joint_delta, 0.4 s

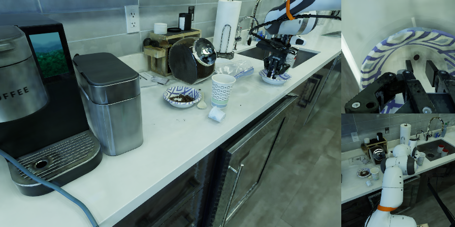R joints -16 49 -14 -73 13 120 60, 678 -318 21, 0 1 -100, 100 -4 0, 26. Camera 91 566 404, 74 -40 -55, -46 -89 2

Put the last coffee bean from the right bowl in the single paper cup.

R511486501457502539502501
